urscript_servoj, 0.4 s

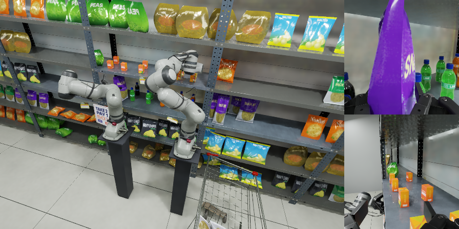R joints -47 -53 46 -149 120 79 -104, 415 24 921, 24 97 -5, 97 -24 -2, 88. L joints -56 -70 113 -133 -37 138 135, 485 540 562, 79 -62 -1, -62 -79 1, 62. Camera -1075 -414 1415, 81 18 -56, 26 -96 6
servoj([-0.8209, -0.9303, 0.8042, -2.5954, 2.1022, 1.3870, -1.8119]) # right
rq_move(0) # right
servoj([-0.9831, -1.2257, 1.9721, -2.3138, -0.6478, 2.4013, 2.3549]) # left
rq_move(75) # left

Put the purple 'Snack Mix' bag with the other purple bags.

servoj([-0.9822, -1.2300, 1.9666, -2.3096, -0.6495, 2.3970, 2.3518]) # left
